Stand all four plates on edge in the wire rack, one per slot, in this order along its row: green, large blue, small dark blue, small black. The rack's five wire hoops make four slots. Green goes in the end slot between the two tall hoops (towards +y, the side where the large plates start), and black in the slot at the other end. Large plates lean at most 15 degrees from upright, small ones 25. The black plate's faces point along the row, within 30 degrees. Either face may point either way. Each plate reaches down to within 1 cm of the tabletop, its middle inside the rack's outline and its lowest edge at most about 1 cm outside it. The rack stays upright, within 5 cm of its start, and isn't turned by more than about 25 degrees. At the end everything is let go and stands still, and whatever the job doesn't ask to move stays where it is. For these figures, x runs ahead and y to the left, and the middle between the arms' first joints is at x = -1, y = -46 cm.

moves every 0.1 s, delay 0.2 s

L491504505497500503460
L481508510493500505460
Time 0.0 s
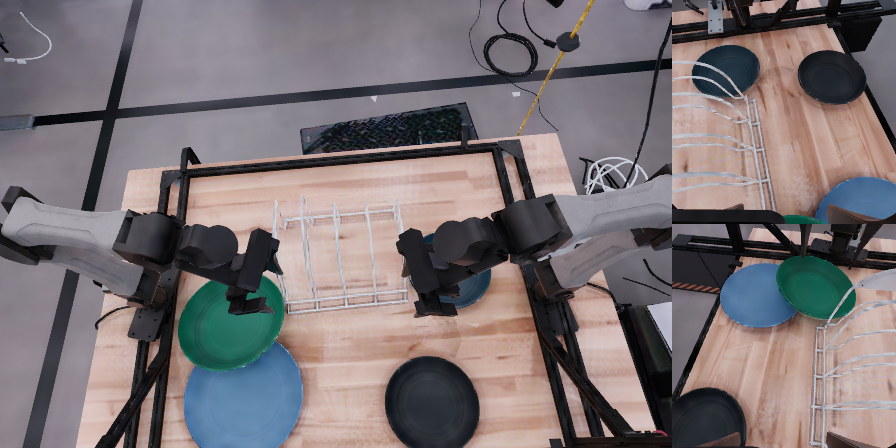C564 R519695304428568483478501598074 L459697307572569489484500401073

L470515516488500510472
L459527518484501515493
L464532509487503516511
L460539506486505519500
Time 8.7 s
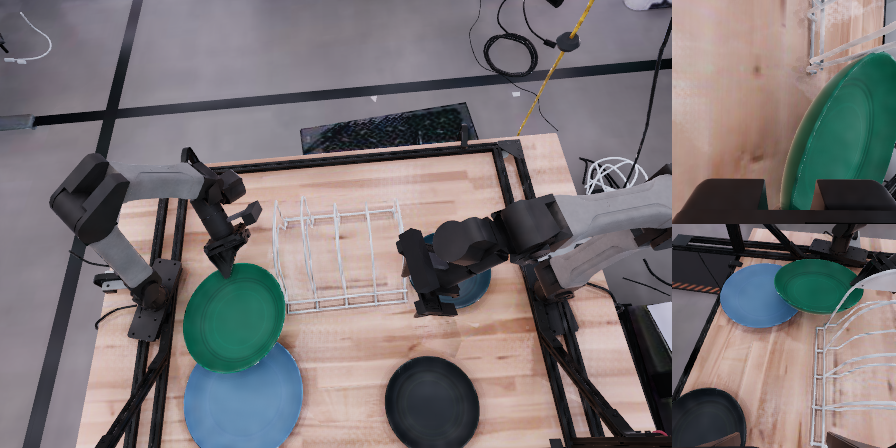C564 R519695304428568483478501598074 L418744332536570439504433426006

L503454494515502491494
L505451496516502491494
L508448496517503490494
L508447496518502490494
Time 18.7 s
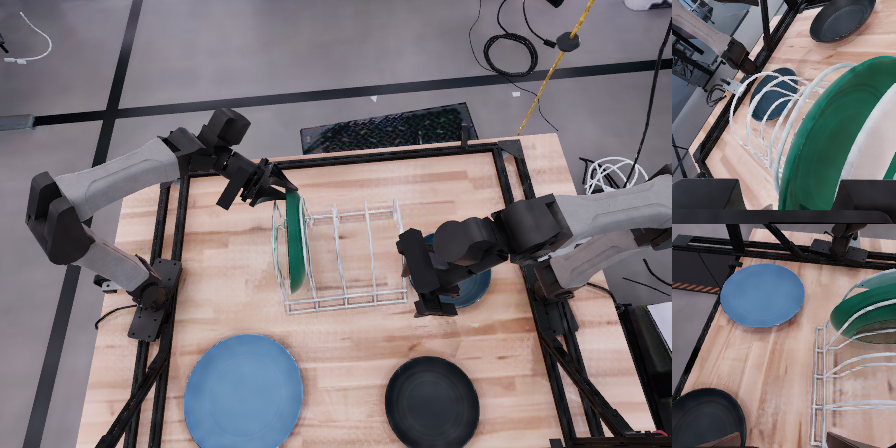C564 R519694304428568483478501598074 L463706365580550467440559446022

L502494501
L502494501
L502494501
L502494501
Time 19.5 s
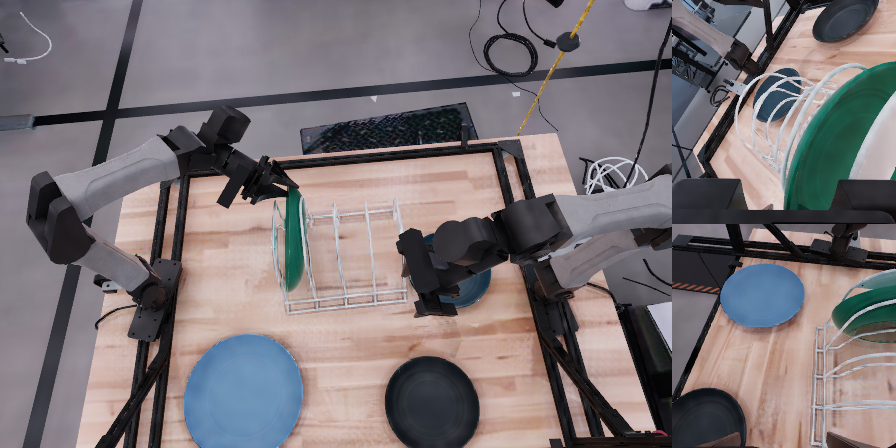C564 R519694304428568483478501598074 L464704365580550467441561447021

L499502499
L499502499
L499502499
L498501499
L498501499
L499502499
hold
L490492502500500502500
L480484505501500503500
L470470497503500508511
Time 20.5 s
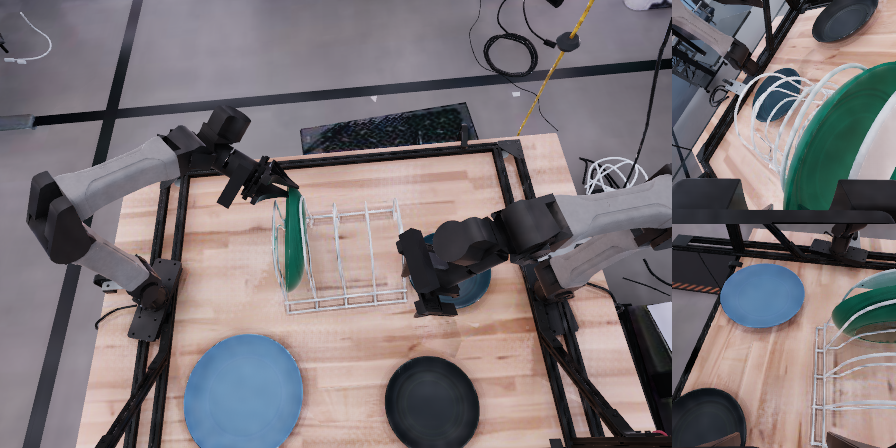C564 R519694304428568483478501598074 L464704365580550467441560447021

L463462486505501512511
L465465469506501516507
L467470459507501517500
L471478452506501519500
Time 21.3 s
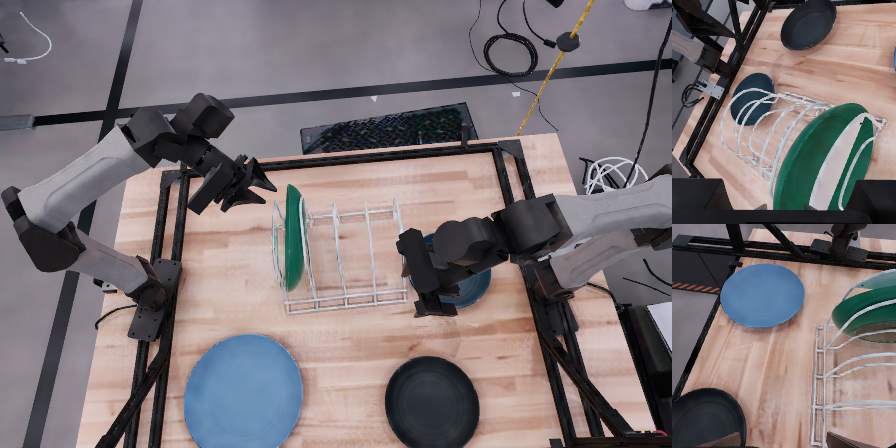C564 R519694304428568483478501598074 L454688353566568468427550454032

L487490469503495511500
L488494473503492511500
L489502473502491513500
L492503463502492515500
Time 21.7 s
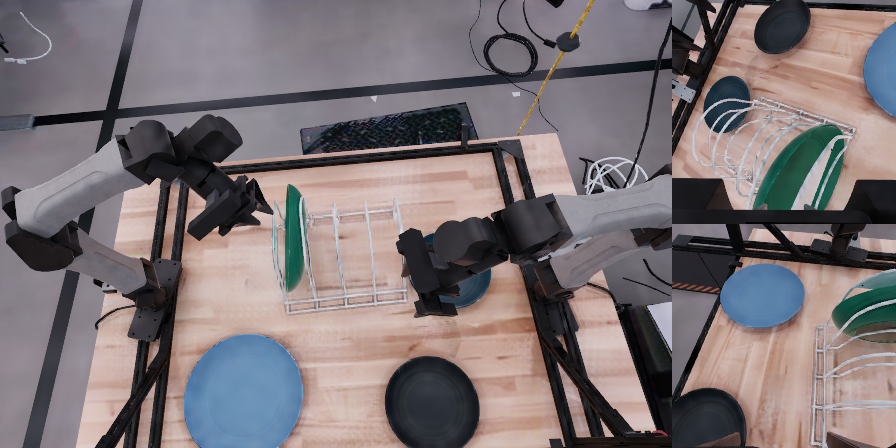C564 R519694304428568483478501598074 L453686340556577469420540456032

L494501472501494511500
L497510477500492513500
L499517476500491515500
L502521468500492517500
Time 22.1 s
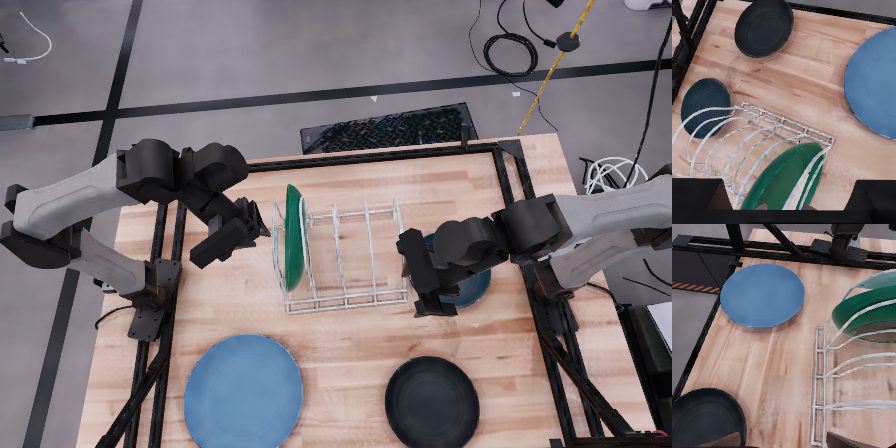C564 R519694304428568483478501598074 L453686329548583470416533457032

L501516474500494512500
L501518478499493511500
L502520479499492512500
L505526473498493514500
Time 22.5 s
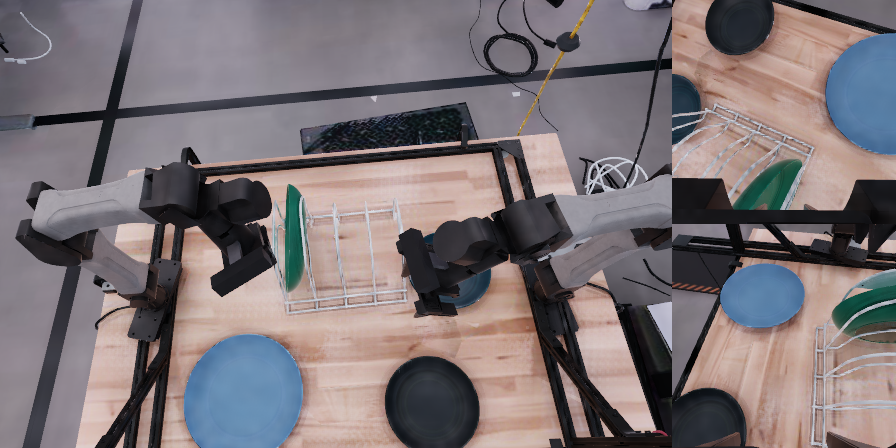C564 R519694304428568483478501598074 L454692319535589471413519454032

L504522477498495511500
L504524480497495511500
L506525481497495510500
L508532475495496512500
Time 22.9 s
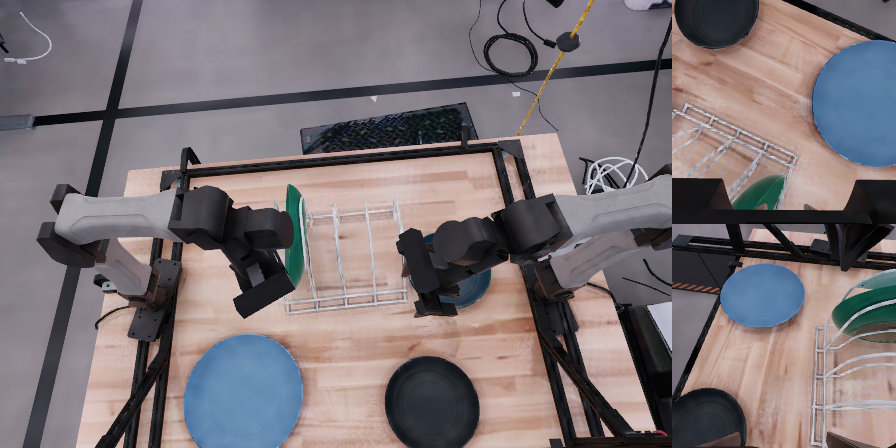C564 R519694304428568483478501598074 L455700312524593470413506451032

L508525478496497509500
L509526478494497508500
L511527478492497508500
L514535474491497510500
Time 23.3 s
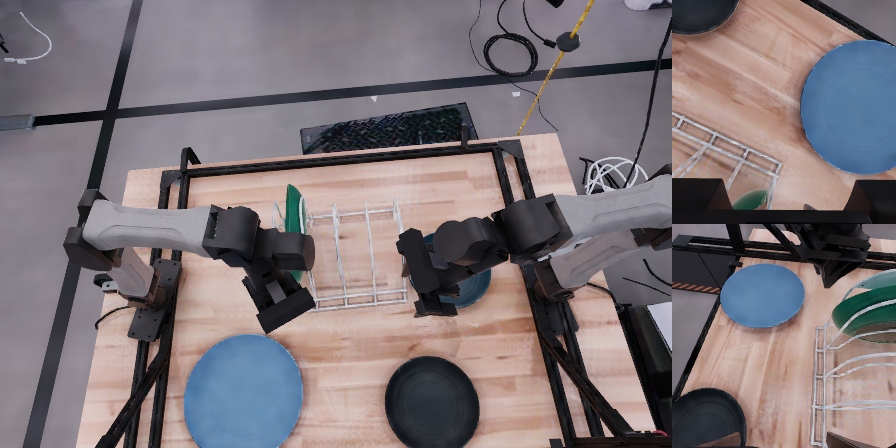C564 R519694304428568483478501598074 L456709307511595469414493449032

L513528477492498507500
L513529478491498506500
L513528478490498506500
L514535477489498509500
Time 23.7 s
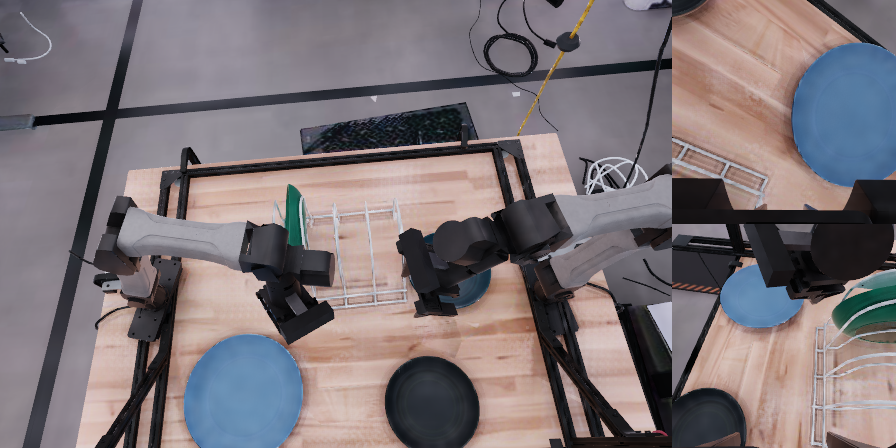C564 R519694304428568483478501598074 L458719303499594465417479448032

L514543477488499512500
L512541478487499512500
L511534480488499510500
L509518485490499504500
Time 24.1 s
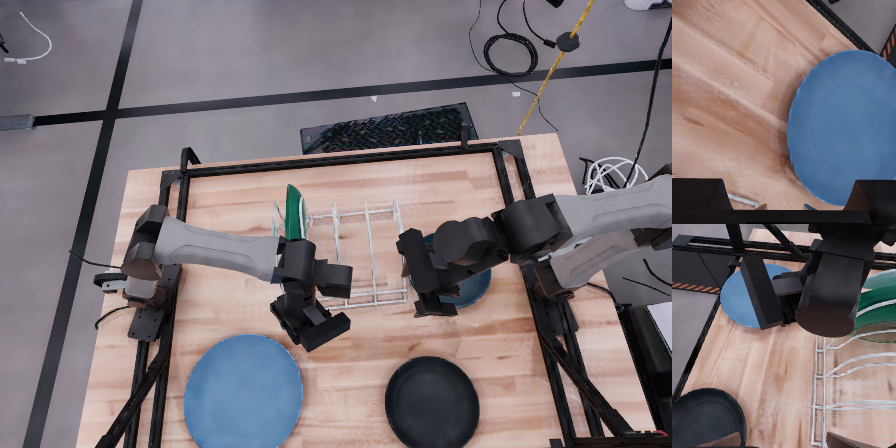C564 R519694304428568483478501598074 L459729299489590458421466449032

L506513486491500503500
L504512487492500502500
L503515487492501503500
L501517489493501503500
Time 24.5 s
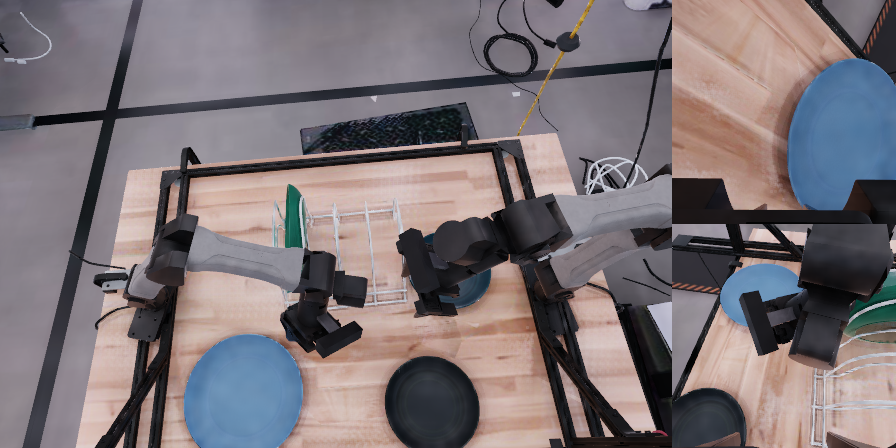C564 R519694304428568483478501598074 L460738294480585451426454451032

L502514490494501502500
L503511491494501501500
L503510491495501501500
L503511492495501501500
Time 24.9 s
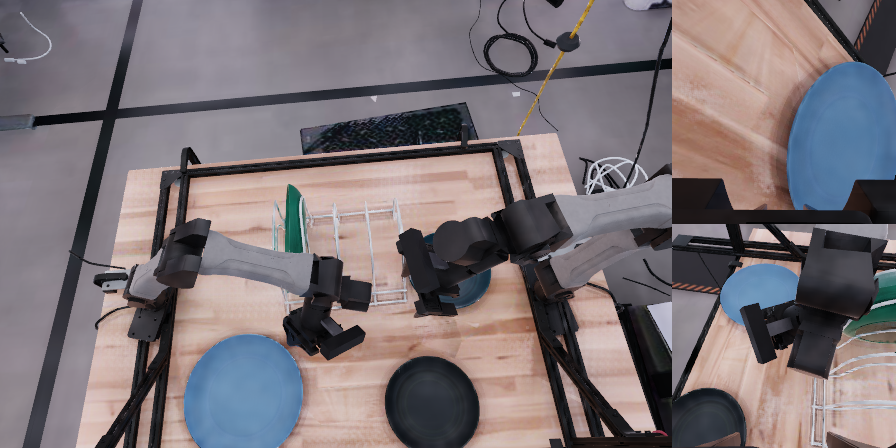C564 R519694304428568483478501598074 L460742292475581447429448453032

L503511492495501501500
L502509493495501501500
L503506494496501500500
L503503495497501499500
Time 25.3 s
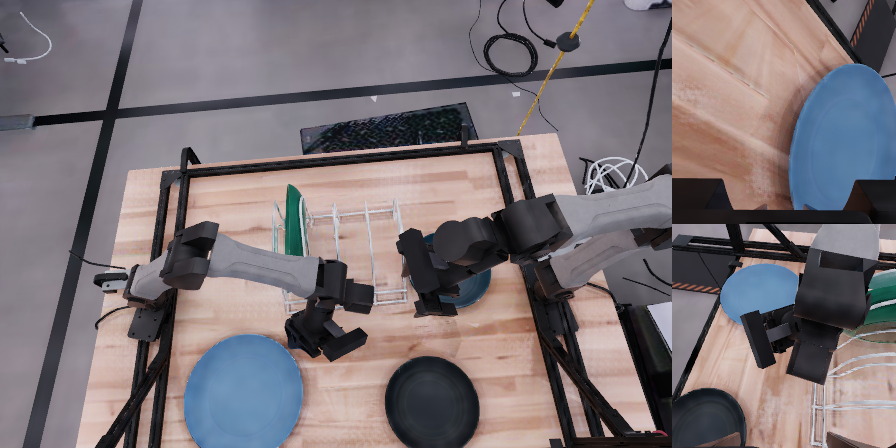C564 R519694304428568483478501598074 L460745291473579445430444454032

L502502496497501498500
L502502496497501499500
L501502496
L501502497
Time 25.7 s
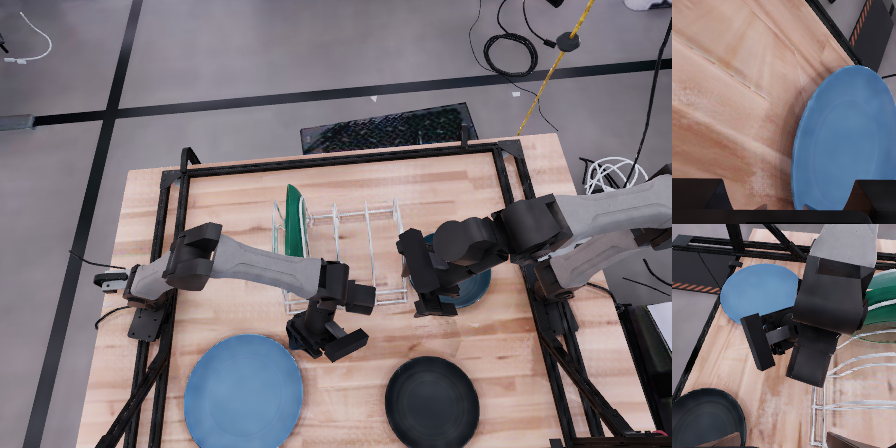C564 R519694304428568483478501598074 L460746291473578444430444455032

L501502498
L501502499
L501502499
L501502500
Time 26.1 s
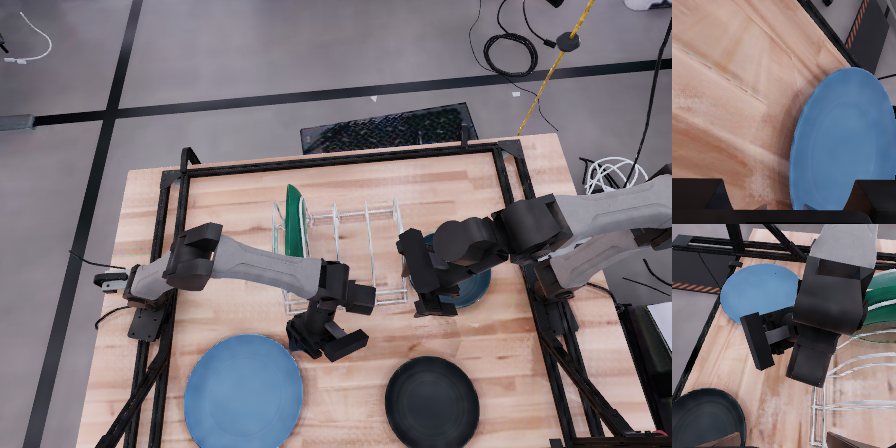C564 R519694304428568483478501598074 L461746290473577443430443457032

hold
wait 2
L497505494
L492510488
L491509488
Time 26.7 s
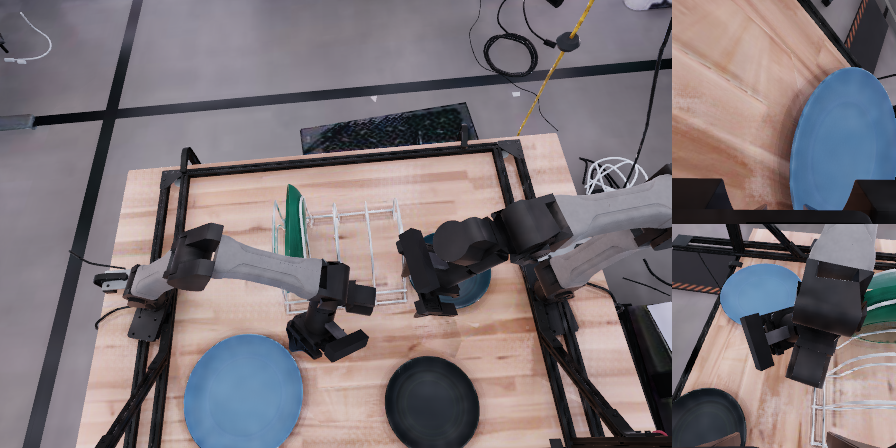C564 R519694304428568483478501598074 L461746290472577442430443457032

L488507486
L492503487
L493501490501497499500
L494497490501496499500
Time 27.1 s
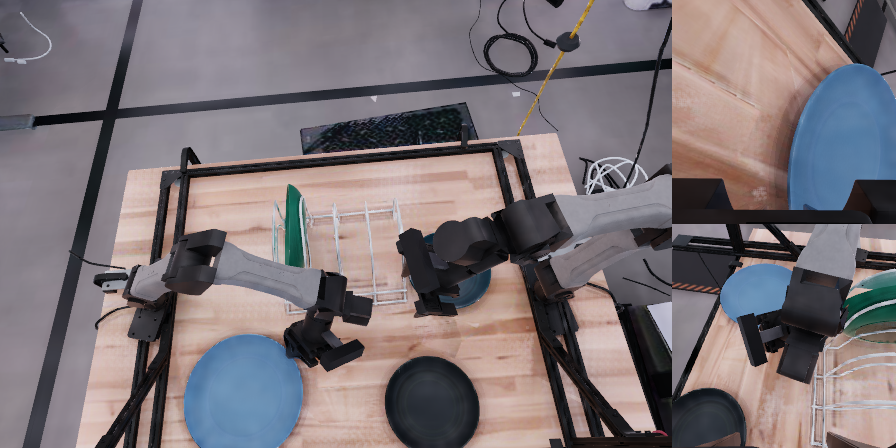C564 R519694304428568483478501598074 L458751286471577443429442459032

L497493490500497498500
L495493490500497498500
L494493490
L493495488
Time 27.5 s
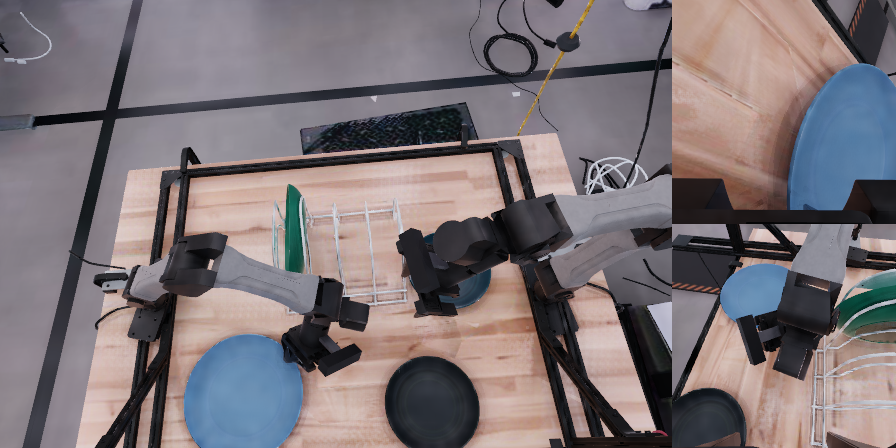C564 R519694304428568483478501598074 L456753285471577443430442457032

L491496487
L490497486
L491496487
L491496488
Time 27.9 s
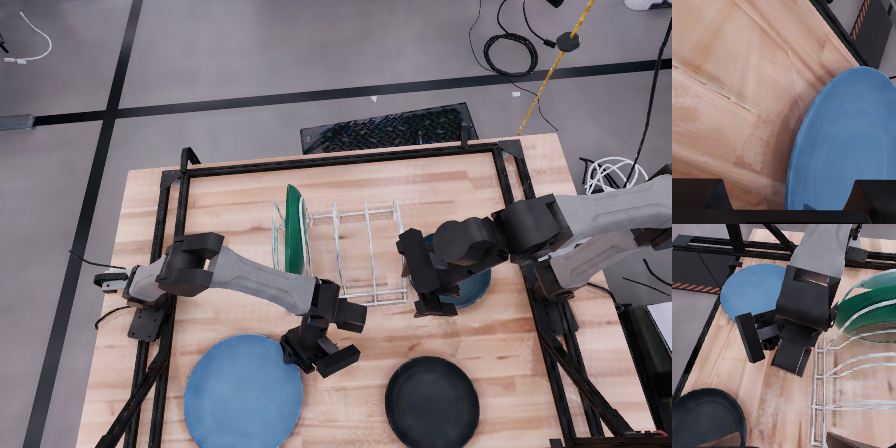C564 R519694304428568483478501598074 L456754284473578443430444457032

L491496490
L491496491
L491496491
L491496491
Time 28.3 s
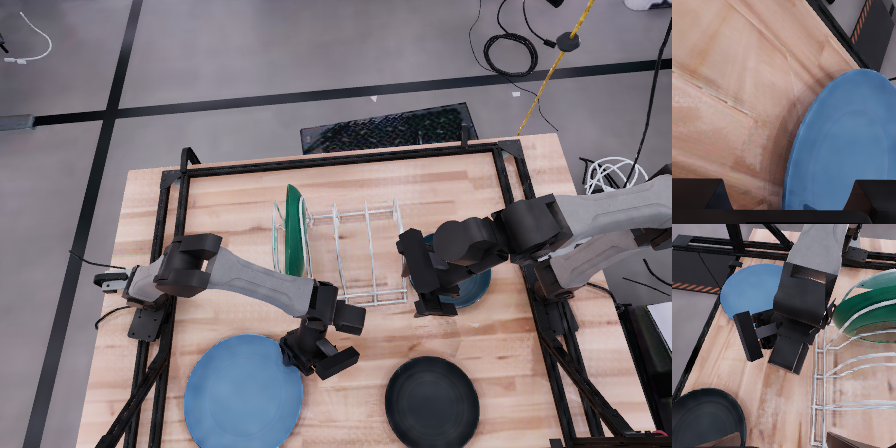C564 R519694304428568483478501598074 L456754283474578443429444456032

L491496491
L491496491
L487496487
L484496482
L484496483
L485496485
L487496490500499503500
L489496493500499503500
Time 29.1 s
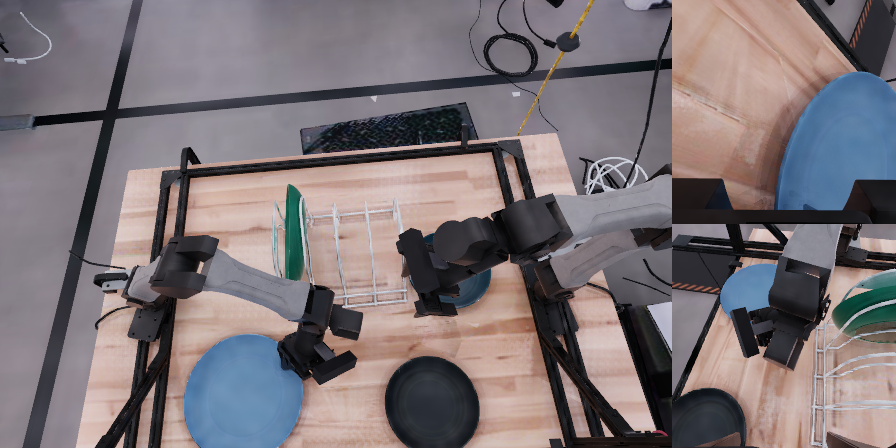C564 R519694304428568483478501598074 L455754281474578443428445457032

L489496494500499503468
L489496494500499503468
L490495495500499503482
L495494499501499501492
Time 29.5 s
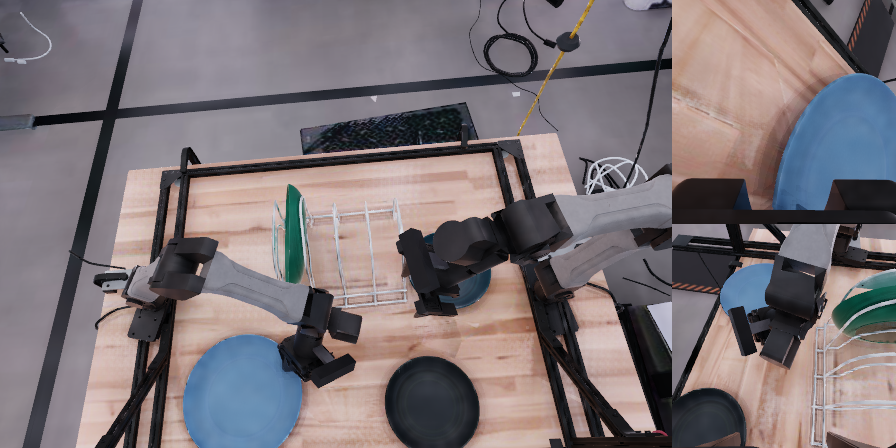C564 R519694304428568483478501598074 L454754279474578443429444458014

L499493502501499500492
L501494503501499499492
L502480501502500494492
L502467500503502490492
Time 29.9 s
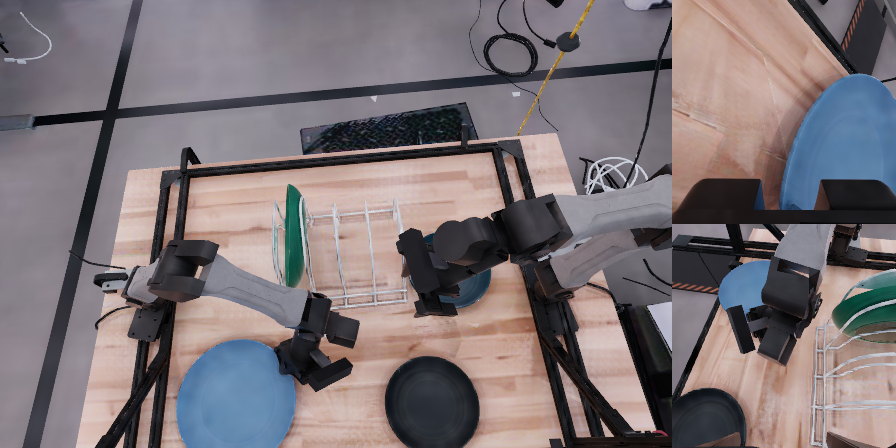C564 R519694304428568483478501598074 L452754278472576442431442458008

L504450499504504484492
L505441498506506479493
L507439500507506476495
L509439503508506476500
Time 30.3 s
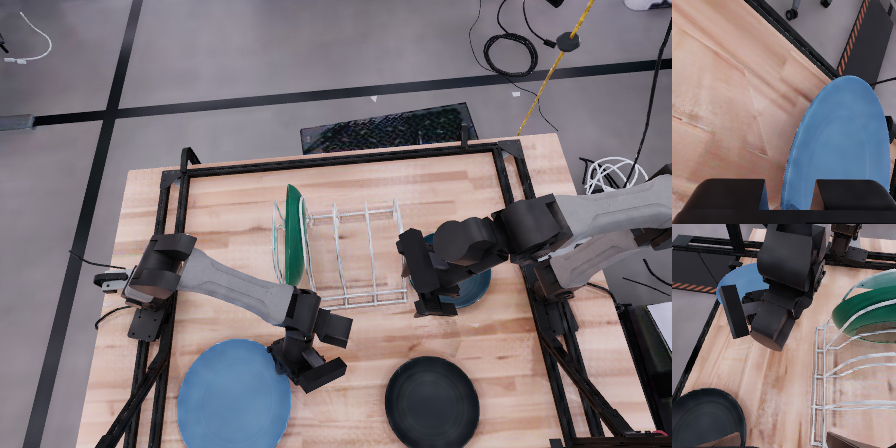C564 R519694304428568483478501598074 L452746277476579443427447458006

L512441505509506476500
L515441505509506476500
L517440506508506475497
L517439507508507474497
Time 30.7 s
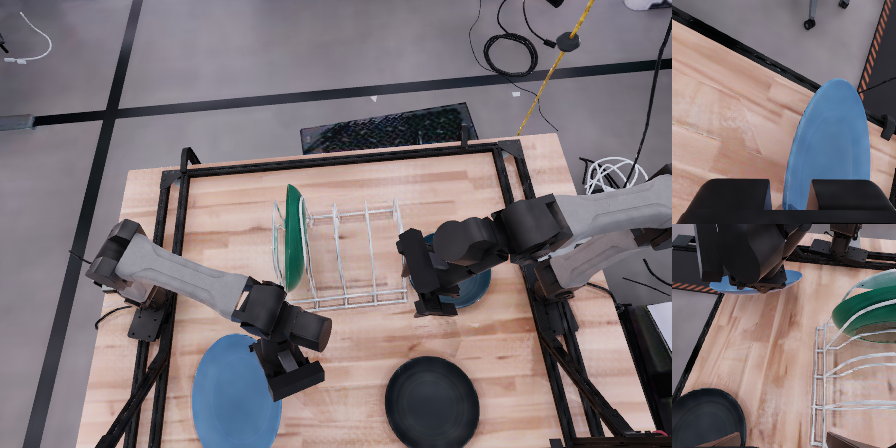C564 R519694304428568483478501598074 L453726275492585449413469461003

L518440509508508473498
L519440509508508474498
L519441510508509475498
L521441511507509475498
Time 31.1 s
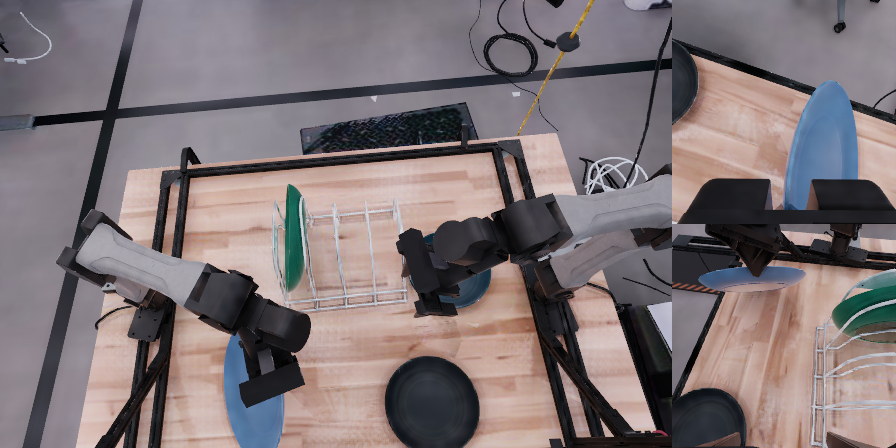C564 R519694304428568483478501598074 L458709275513588455407495464003

L524442514507509474498
L527443516507509473498
L533443520507509472498
L539443523507509471498
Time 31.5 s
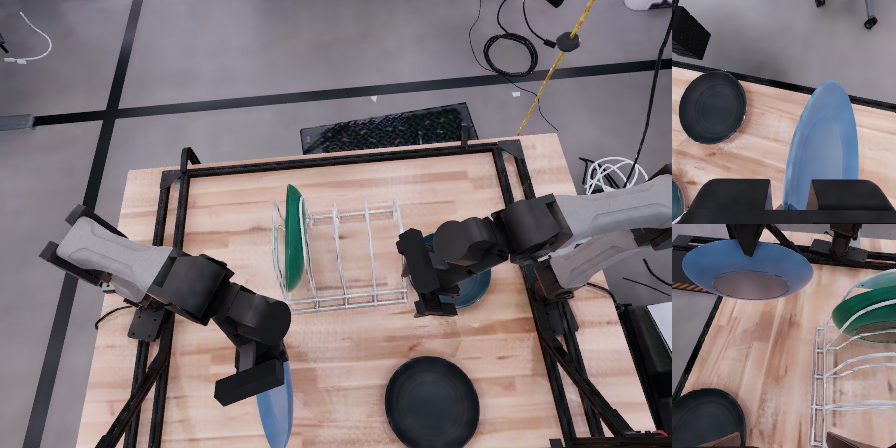C564 R519694304428568483478501598074 L466691277533585459407522472003

L541448527506508471498
L543454531505506470498
L534468523504504477498
L525474513502504482498
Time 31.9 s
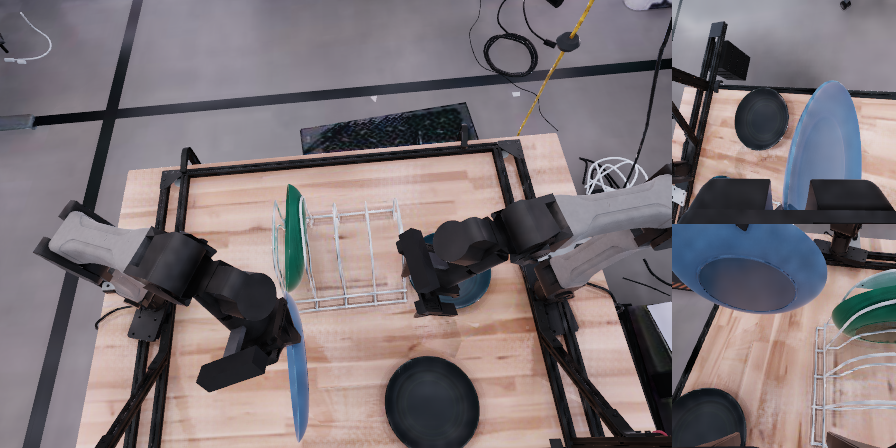C564 R519694304428568483478501598074 L473679281547578459412542480003

L517479504501504486498
L513483502501503489498
L511484502500502490498
L511483503500502491498
